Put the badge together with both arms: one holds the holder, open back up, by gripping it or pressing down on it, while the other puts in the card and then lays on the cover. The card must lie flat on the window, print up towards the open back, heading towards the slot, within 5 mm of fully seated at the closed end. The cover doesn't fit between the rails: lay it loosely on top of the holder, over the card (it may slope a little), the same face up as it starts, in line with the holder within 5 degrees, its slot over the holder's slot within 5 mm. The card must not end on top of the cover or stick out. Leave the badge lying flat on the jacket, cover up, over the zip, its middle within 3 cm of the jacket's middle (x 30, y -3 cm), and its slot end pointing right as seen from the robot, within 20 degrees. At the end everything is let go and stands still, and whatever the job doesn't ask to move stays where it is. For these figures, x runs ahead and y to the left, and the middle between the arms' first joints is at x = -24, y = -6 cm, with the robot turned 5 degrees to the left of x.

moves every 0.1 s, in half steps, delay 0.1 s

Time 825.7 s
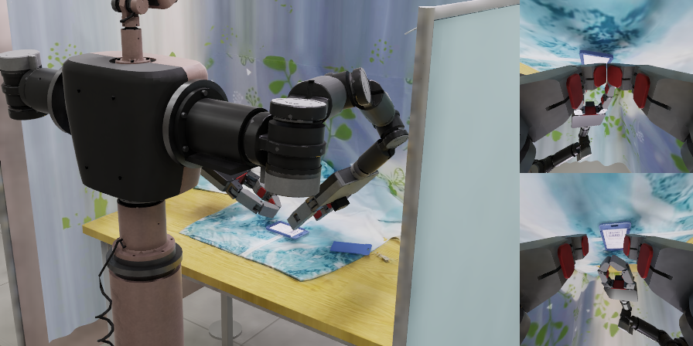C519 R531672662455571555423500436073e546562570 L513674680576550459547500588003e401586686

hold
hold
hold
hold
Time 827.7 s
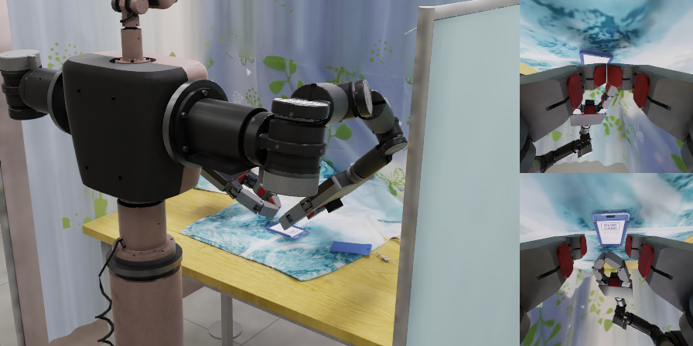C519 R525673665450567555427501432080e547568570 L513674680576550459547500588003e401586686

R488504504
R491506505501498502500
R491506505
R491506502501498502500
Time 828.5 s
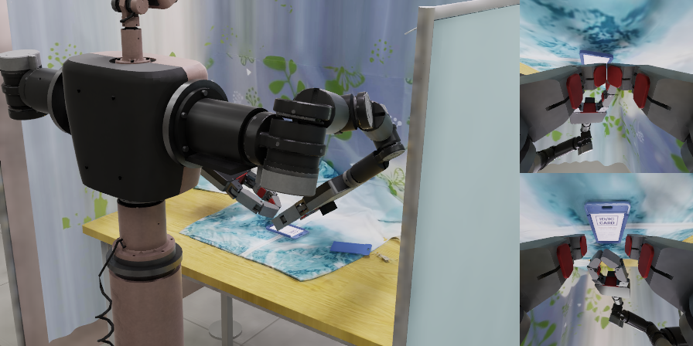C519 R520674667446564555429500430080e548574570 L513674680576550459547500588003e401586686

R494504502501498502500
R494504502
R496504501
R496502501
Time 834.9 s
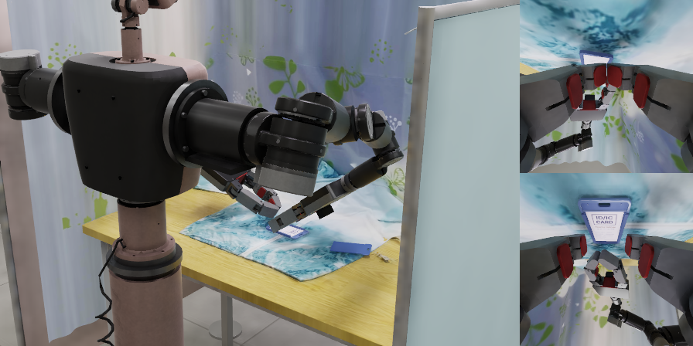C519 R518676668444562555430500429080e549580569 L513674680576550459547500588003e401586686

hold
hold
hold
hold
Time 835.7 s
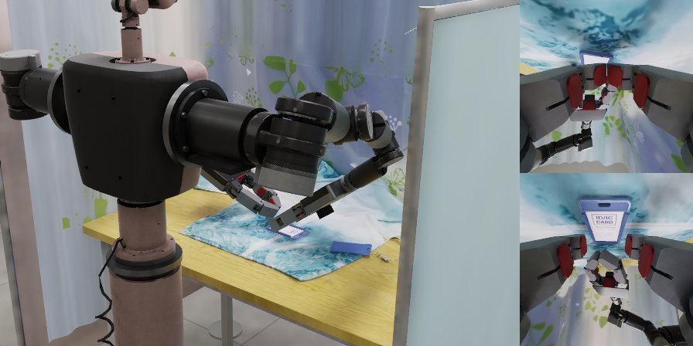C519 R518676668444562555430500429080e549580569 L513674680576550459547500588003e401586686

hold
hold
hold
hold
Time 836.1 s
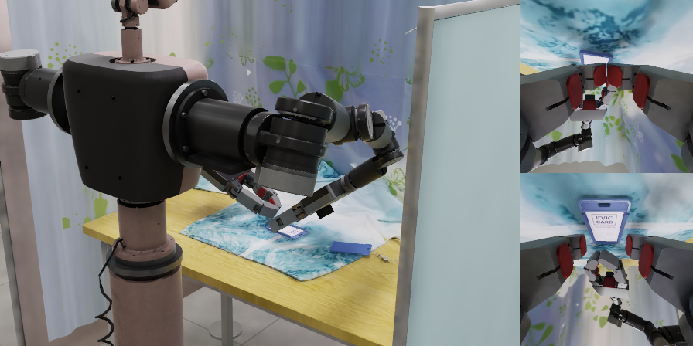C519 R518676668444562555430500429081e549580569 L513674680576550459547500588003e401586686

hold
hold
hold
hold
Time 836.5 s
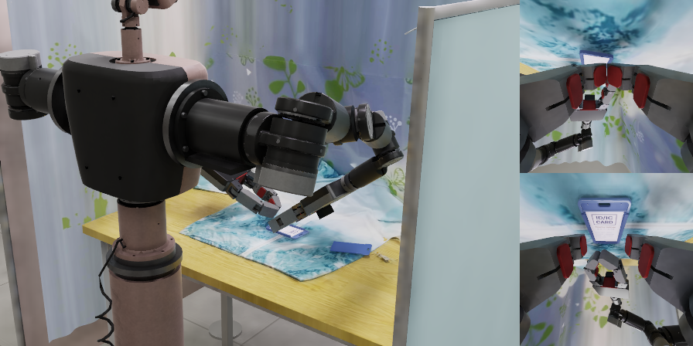C519 R518676668444562555430500429080e549580569 L513674680576550459547500588003e401586686

hold
hold
hold
hold
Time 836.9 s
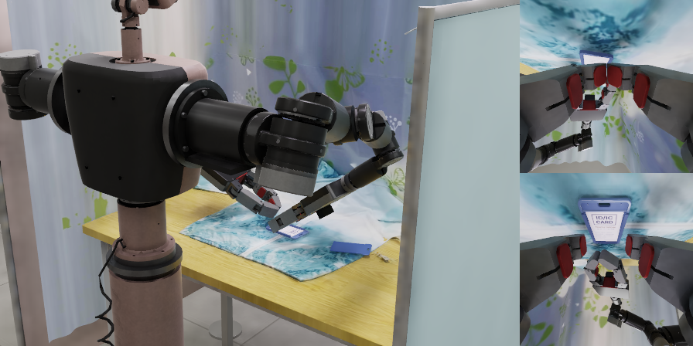C519 R518676668444562555430500429081e549580569 L513674680576550459547500588003e401586686

hold
hold
R500502500499500498494
R500504500499500498495
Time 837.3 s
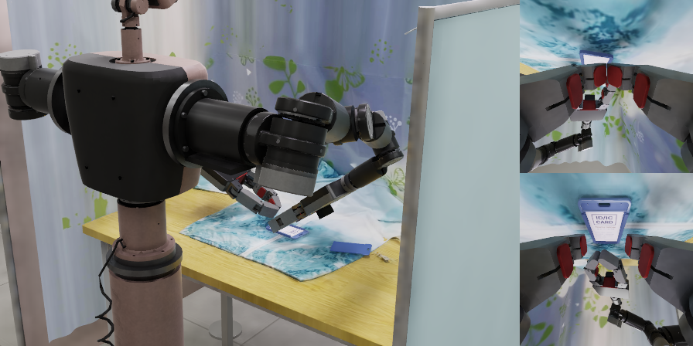C519 R518677668444562555430500429075e549580569 L513674680576550459547500588003e401586686

R501504502498500497500
R501506502
R501504502498500497500
R503504500
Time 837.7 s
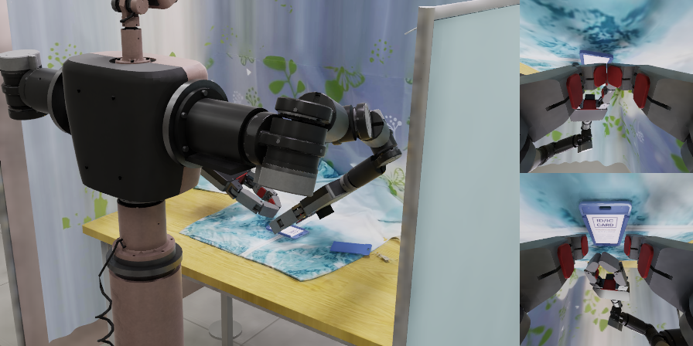C519 R518678668445564554430500429075e548580570 L513674680576550459547500588003e401586686

R500504500
hold
hold
hold
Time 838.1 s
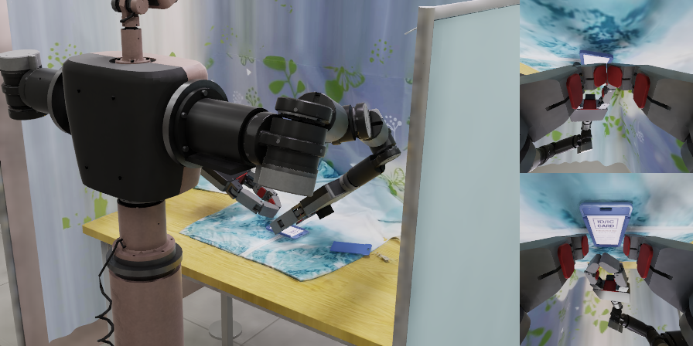C519 R518678668445564554430500429074e548580570 L513674680576550459547500588003e401586686

hold
hold
hold
hold
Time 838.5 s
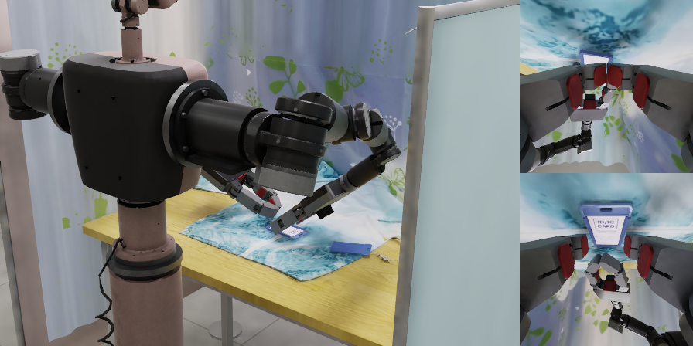C519 R518678668445564554430500429075e548580570 L513674680576550459547500588003e401586686

hold
R500502500
hold
R500502500
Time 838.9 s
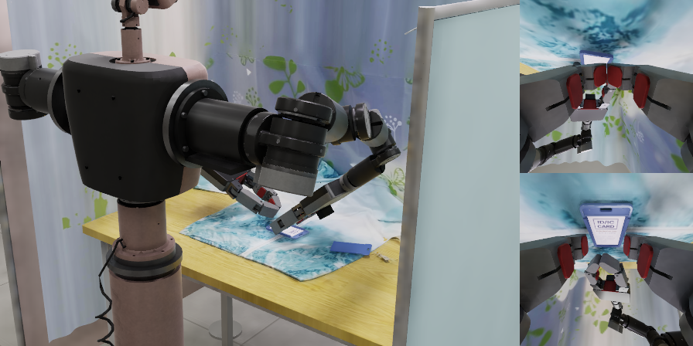C519 R518678668445564554430500429073e548580570 L513674680576550459547500588003e401586686

hold
R500504500
R500504500
hold
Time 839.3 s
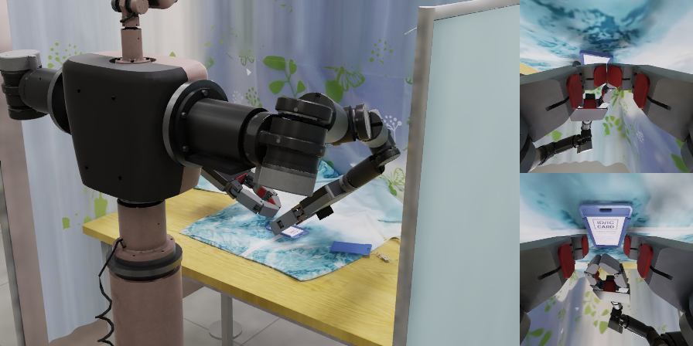C519 R518679668445564554430500429074e548580570 L513674680576550459547500588003e401586686

R500502500
R500504500
R500500500
R500500500
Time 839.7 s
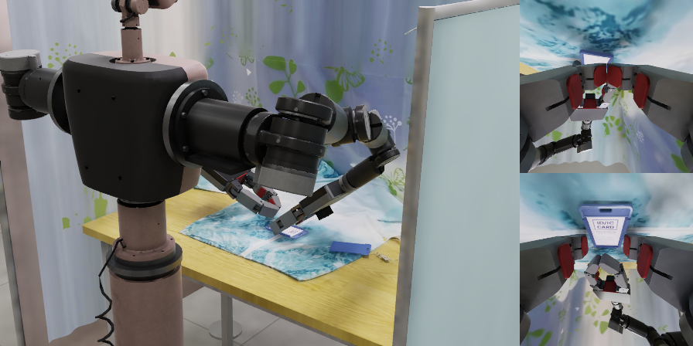C519 R518679669445564554430499429074e548581570 L513674680576550459547500588003e401586686

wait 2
R500500500500500500488
R500500500500500500488
R500502500500500500505
R500502500500500500505
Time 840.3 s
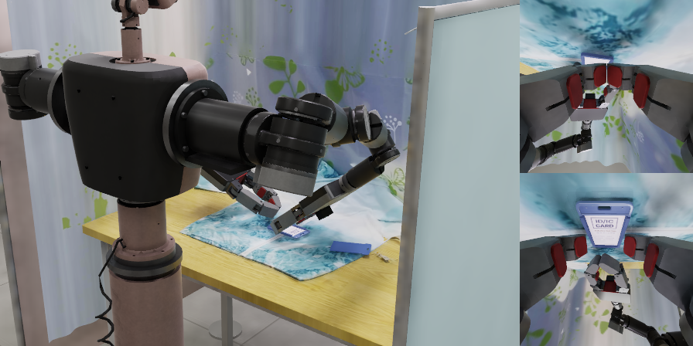C519 R518679669445564554430499429060e547581570 L513674680576550459547500588003e401586686

hold
hold
R500502500498500501506
hold
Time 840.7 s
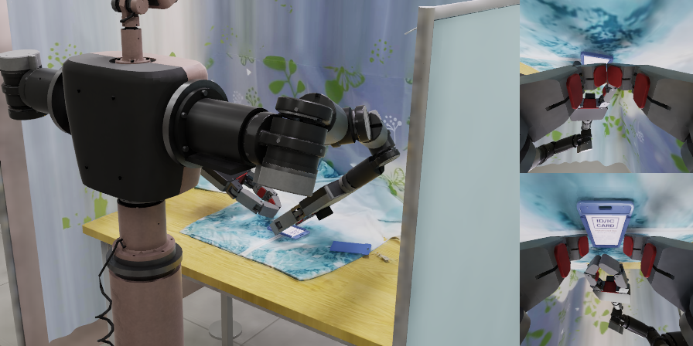C519 R518679669445564553430499429062e548581570 L513674680576550459547500588003e401586686

hold
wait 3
R500496500
R500492500
R500488500
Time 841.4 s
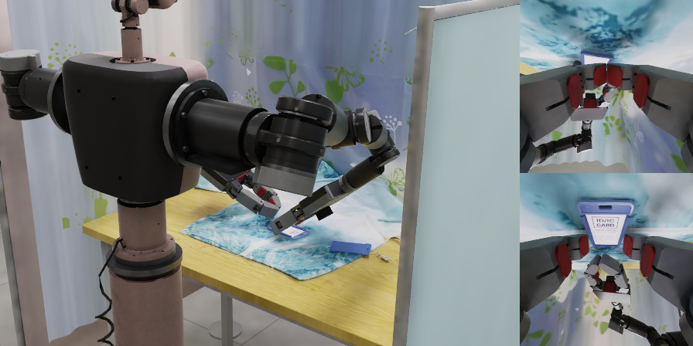C519 R518679669445564553430499429063e548582570 L513674680576550459547500588003e401586686

R500488500
R501494502
hold
hold
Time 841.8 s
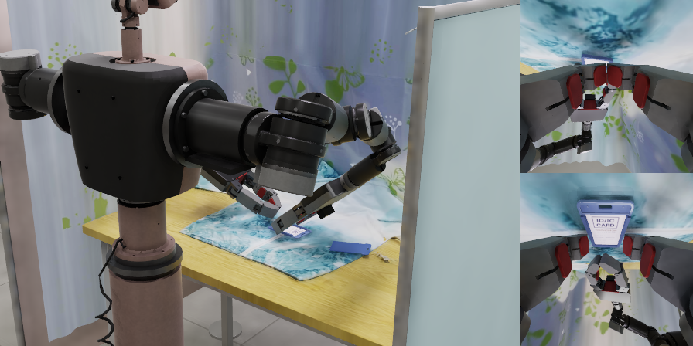C519 R519678668445565553430499429063e548580570 L513674680576550459547500588003e401586686

hold
hold
R504500505500502500500
R506500508500504500500
R508500507
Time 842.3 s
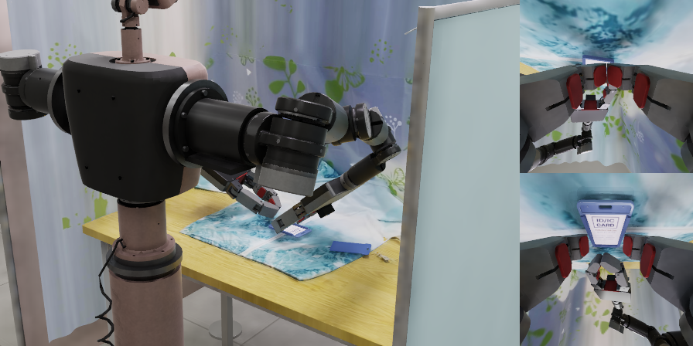C519 R519678669446565553429499429063e548580570 L513674680576550459547500588003e401586686

R508500507500504500500
R507500509
R504500505
R504500505500502500500
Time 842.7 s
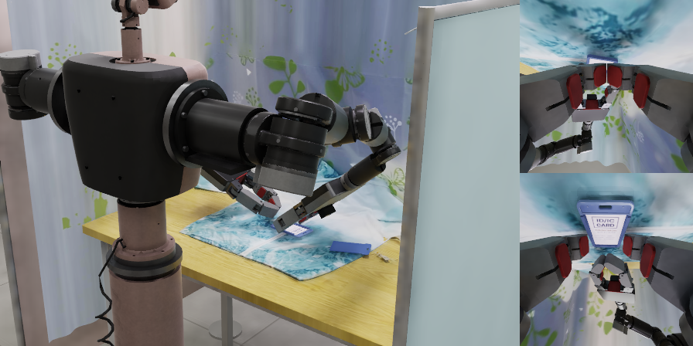C519 R520678671447565555428499431063e548580570 L513674680576550459547500588003e401586686

R505500503500504500500
R505500503
R504498505500502500500
R504500505
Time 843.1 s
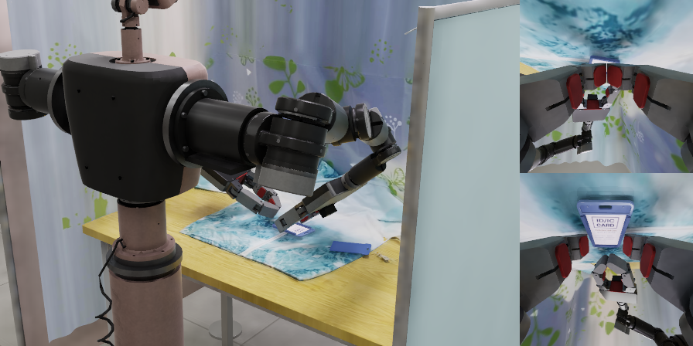C519 R522678671448565556426499432063e548580570 L513674680576550459547500588003e401586686

R504500505500502500500
R504500505
R502500503500502500500
R502500503
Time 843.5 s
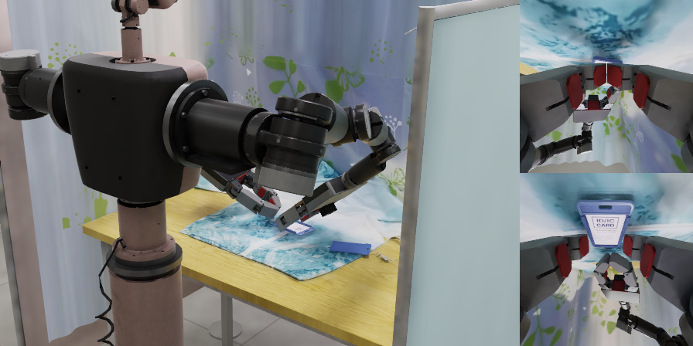C519 R522677672449565556425499433063e548580570 L513674680576550459547500588003e401586686

R504500502
R502500503500502500500
R501502502
R500504500
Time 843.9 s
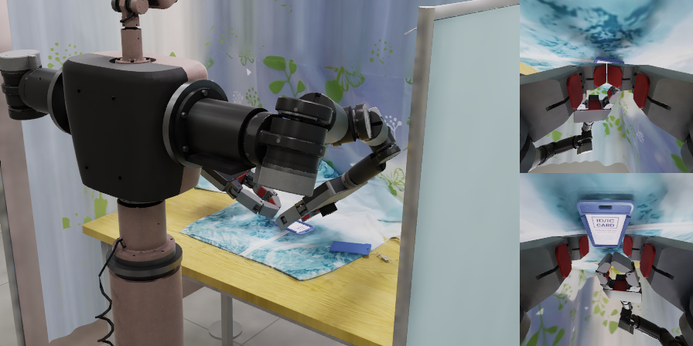C519 R523678672449565557424498435063e548580570 L513674680576550459547500588003e401586686

R500504500
R500504500
R500504500
hold
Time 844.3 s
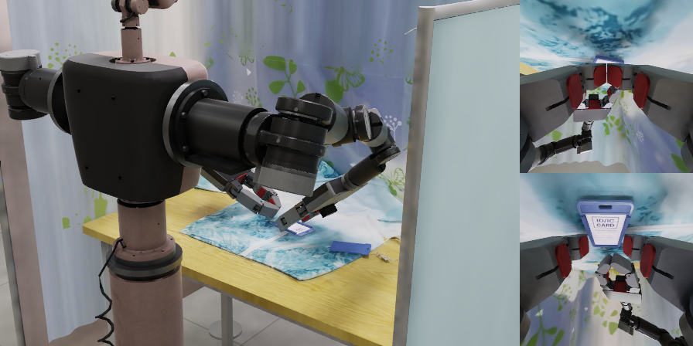C519 R522678673449565557425499434063e548581570 L513674680576550459547500588003e401586686

hold
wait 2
R500502500500500500524
R500502500500500500524
R500500500500500500506
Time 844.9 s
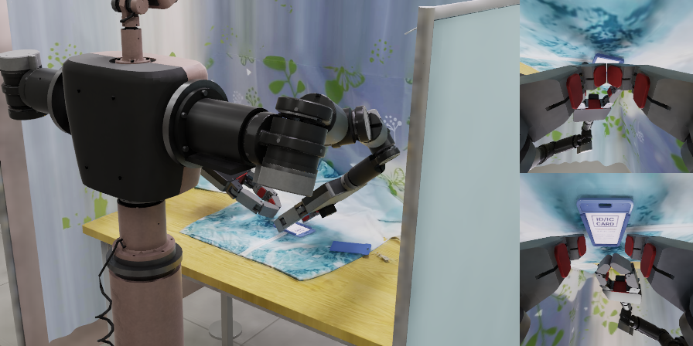C519 R522679673449565557425499434084e548581570 L513674680576550459547500588003e401586686

hold
hold
hold
hold
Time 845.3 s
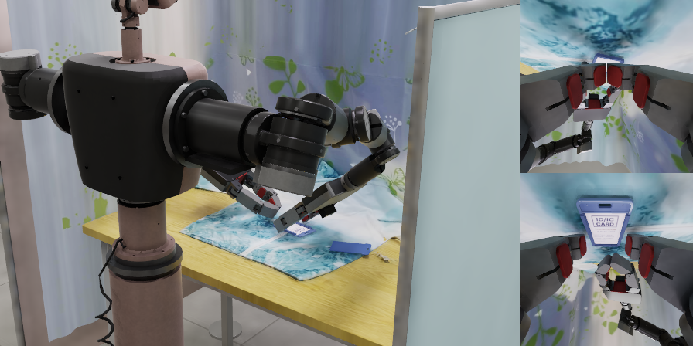C519 R522679673449565557425499434081e548581570 L513674680576550459547500588003e401586686

hold
hold
hold
hold
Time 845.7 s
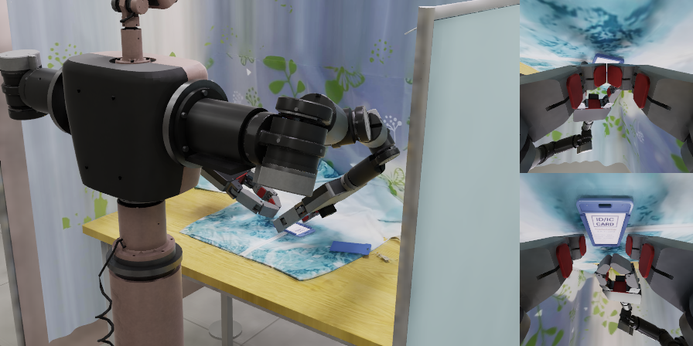C519 R522679673449565557425499434082e548581570 L513674680576550459547500588003e401586686

hold
hold
hold
hold
hold
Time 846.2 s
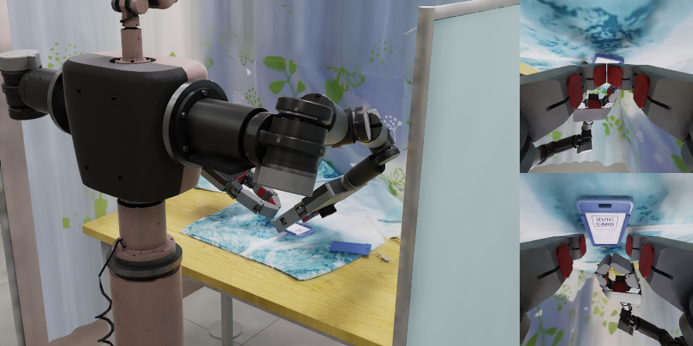C519 R522679673449565557425499434082e548581570 L513674680576550459547500588003e401586686

hold
hold
hold
hold
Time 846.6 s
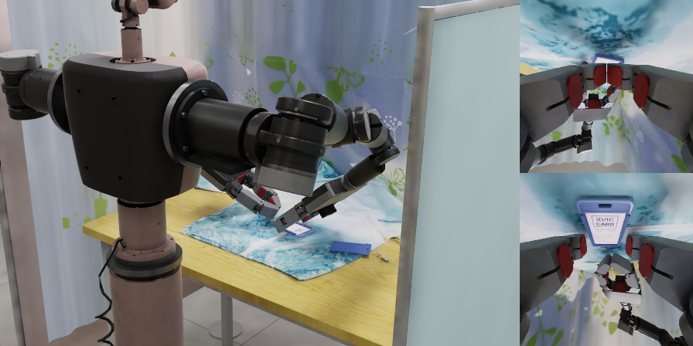C519 R522679673449565557425499434082e548581570 L513674680576550459547500588003e401586686

hold
hold
hold
hold
hold
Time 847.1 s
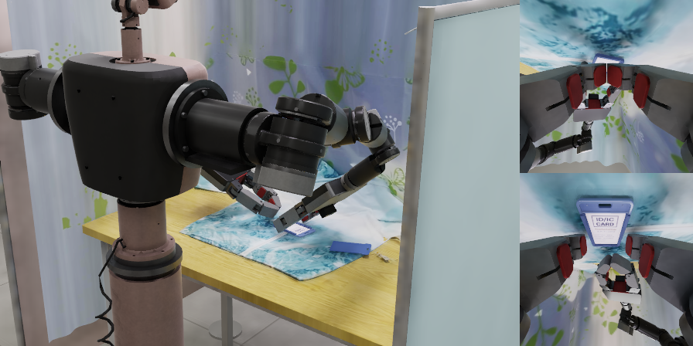C519 R522679673449565557425499434082e548581570 L513674680576550459547500588003e401586686

hold
hold
hold
hold
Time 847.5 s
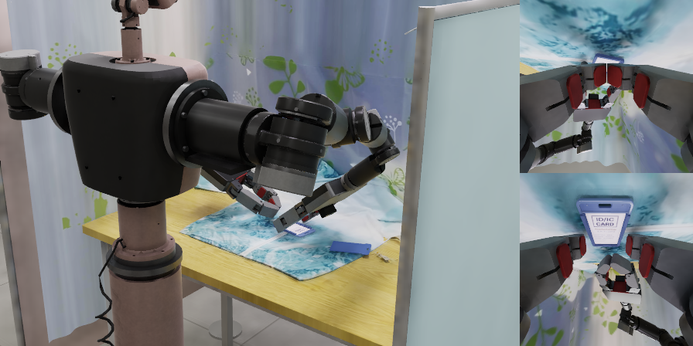C519 R522679673449565557425499434082e548581570 L513674680576550459547500588003e401586686

hold
hold
hold
hold
hold
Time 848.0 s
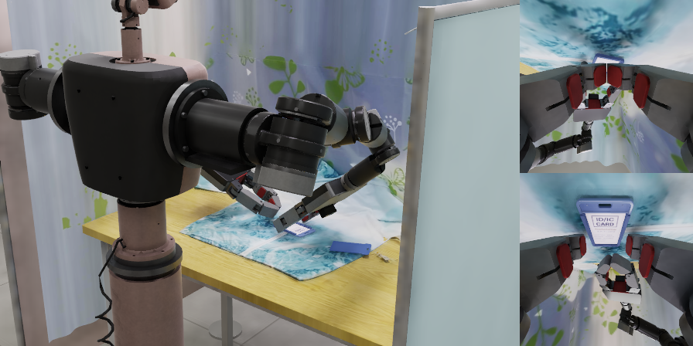C519 R522679673449565557425499434082e548581570 L513674680576550459547500588003e401586686

hold
hold
hold
hold
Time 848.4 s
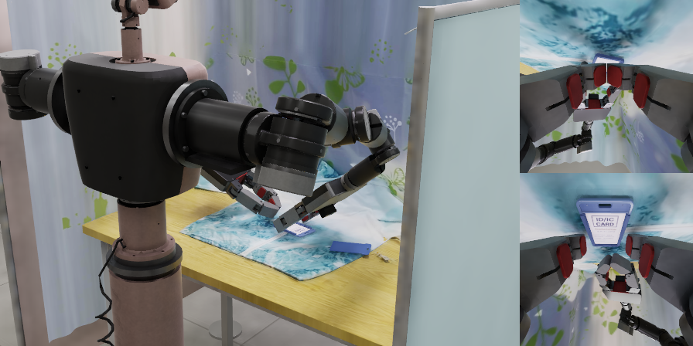C519 R522679673449565557425499434082e548581570 L513674680576550459547500588003e401586686

hold
hold
hold
hold
hold
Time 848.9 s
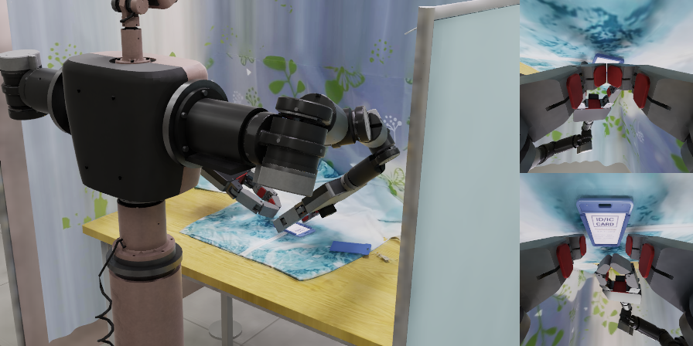C519 R522679673449565557425499434082e548581570 L513674680576550459547500588003e401586686

hold
R500494500
R500488497
R508478488498502497500
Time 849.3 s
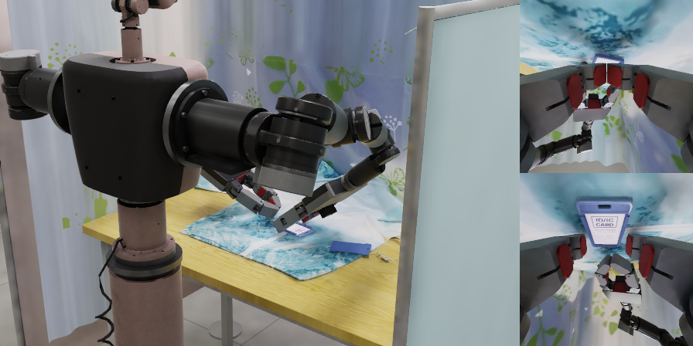C519 R523679672449565557425499434082e547579570 L513674680576550459547500588003e401586686

R517468479496504495500
R516474485496504495500
R513488487
R510490490499502496500
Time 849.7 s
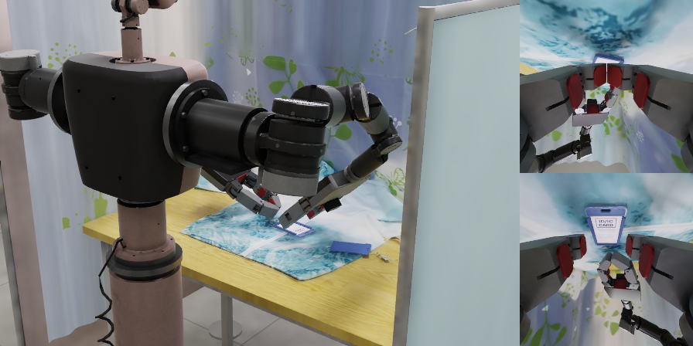C519 R526674669453568556423499436082e546569571 L513674680576550459547500588003e401586686

R510494490
R508492491499502498500
R508494491
R507496492499502498500
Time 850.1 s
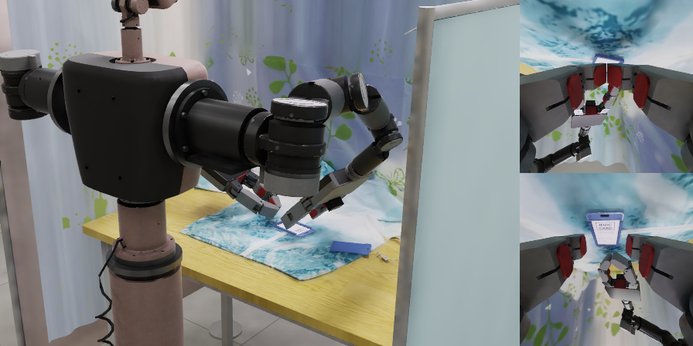C519 R528673666455569556422500437082e545564571 L513674680576550459547500588003e401586686

R506496495
R506496495499500498500
R505498493
R503498495499502498500
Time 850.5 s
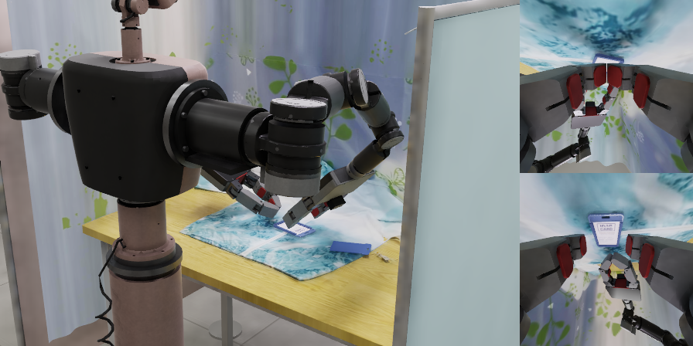C519 R529672665456570556421500438082e545562571 L513674680576550459547500588003e401586686

R505498496
R502496499
R508492491
R513488484
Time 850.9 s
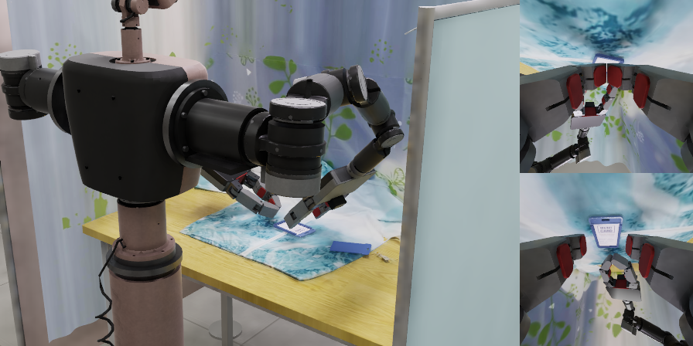C519 R530672664457571556421500439082e544561570 L513674680576550459547500588003e401586686

R510492490
R503498498
hold
hold
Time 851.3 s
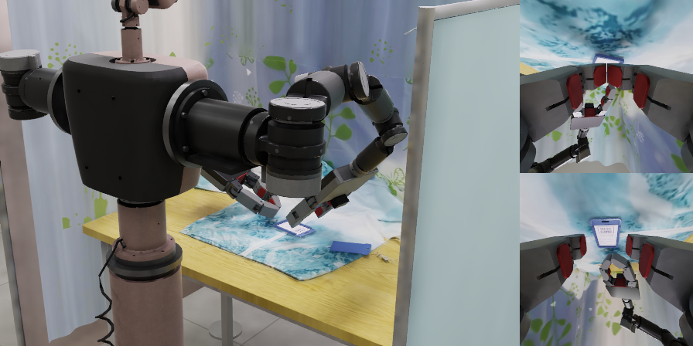C519 R531670662457571556421500439082e545559570 L513674680576550459547500588003e401587686

L500504503
L499506506
L499508506
L501506507
L499506506
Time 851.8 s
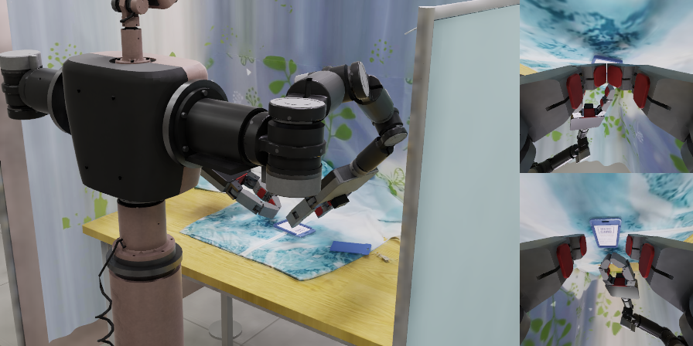C519 R531670662457571556421500439082e545559570 L513675681576550459547500588003e401589686

L500504503
L500504503
L500504503
L500506500
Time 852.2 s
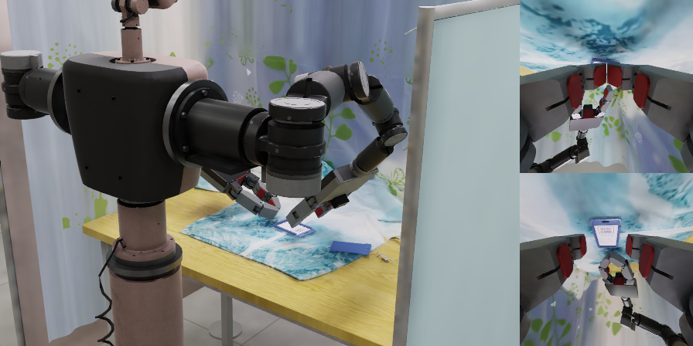C519 R531670662457571556421500439082e545559570 L513676682576550459547500588003e400592685

L500506500
L500504500
L500504500
L500506500
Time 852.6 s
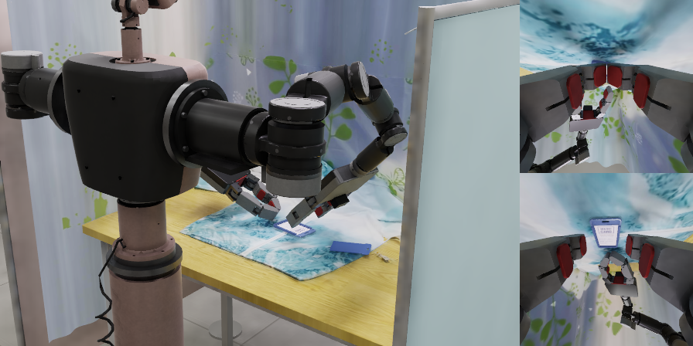C519 R531670662457571556421500439082e545559570 L513677682576550459547500588003e400594685

L500506500
L500504500
L501504502
L501506502
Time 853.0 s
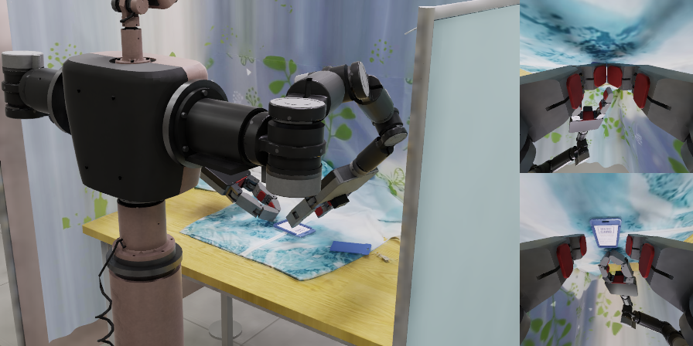C519 R531670662457571556421500439082e545559570 L513678682576550459547500588003e400596684

L500506500e500504497
Le501494502
hold
hold
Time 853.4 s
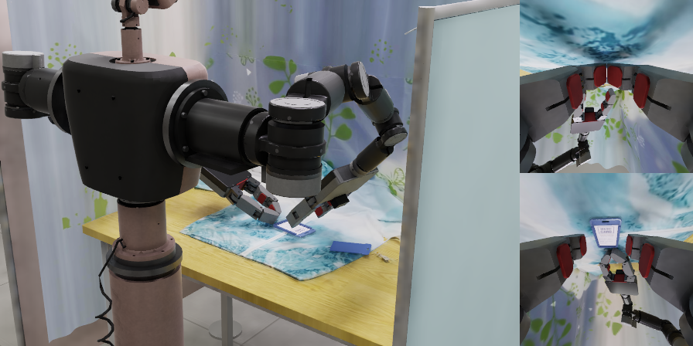C519 R531670662457571556421500439082e545559570 L513679680576550458548500588003e400598683

hold
hold
L500502500
hold
L502502499e501496502
